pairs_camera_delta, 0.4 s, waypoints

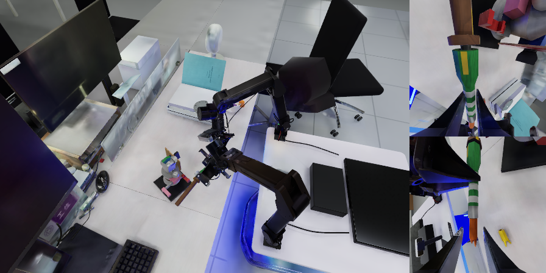R 70 60 1088, 6 98 20, -68 -11 72, 35. L 15 135 1044, -37 27 89, -70 -71 -8, 18. Camera 1023, 0 -62 -79

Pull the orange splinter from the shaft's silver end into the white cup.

R: position x=+1 y=+19 z=+4 rotation rx=+0.2 ry=-0.5 rz=+0.2 grip=+1 | L: position x=+0 y=+0 z=+0 rotation rx=+0.1 ry=+0.0 rz=+0.1 grip=-18
